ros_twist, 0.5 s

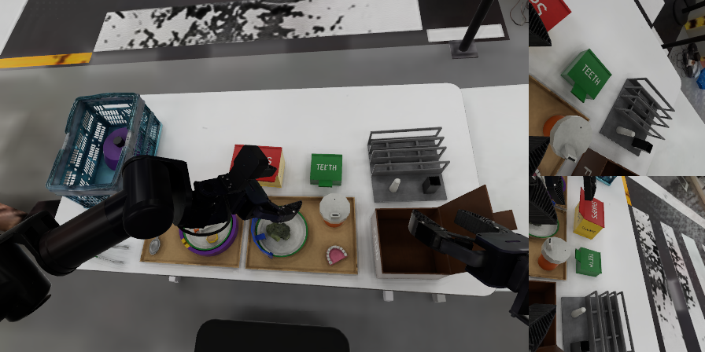R 319 -395 284, 66 39 -64, 12 -90 -42, 84. L 429 -137 155, 40 -59 -70, -82 -57 1, 94. Camera 143 -205 858, 41 16 -90, 4 -99 -16

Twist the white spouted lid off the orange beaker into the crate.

right_twist: {linear: {x: 0.000, y: 0.000, z: 0.000}, angular: {x: 0.00, y: 0.00, z: 0.00}}
right_gripper: {position: 0.084}
left_twist: {linear: {x: -0.039, y: -0.097, z: -0.032}, angular: {x: -0.20, y: -0.14, z: -0.20}}
left_gripper: {position: 0.094}
